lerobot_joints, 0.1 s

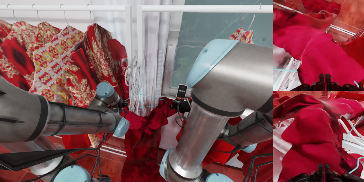R joints 55 -81 147 -166 -39 -8, 488 -171 1195, 54 58 -61, 13 66 74, 6. L joints 57 -90 142 -167 -80 -39, 468 165 1199, 44 -7 -89, -12 98 -14, 6. Camera -112 -1 1853, 75 7 -65, 6 -100 -4
{"right_j1.pos": 55.4, "right_j2.pos": -81.1, "right_j3.pos": 146.5, "right_j4.pos": -165.7, "right_j5.pos": -38.7, "right_j6.pos": -7.6, "right_grip.pos": 6, "left_j1.pos": 57.3, "left_j2.pos": -90.3, "left_j3.pos": 142.2, "left_j4.pos": -166.7, "left_j5.pos": -79.8, "left_j6.pos": -38.9, "left_grip.pos": 7}

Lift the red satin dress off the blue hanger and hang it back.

{"right_j1.pos": 55.8, "right_j2.pos": -80.2, "right_j3.pos": 145.6, "right_j4.pos": -165.8, "right_j5.pos": -38.2, "right_j6.pos": -7.6, "right_grip.pos": 0, "left_j1.pos": 57.0, "left_j2.pos": -90.2, "left_j3.pos": 142.2, "left_j4.pos": -166.7, "left_j5.pos": -79.3, "left_j6.pos": -39.7, "left_grip.pos": 0}
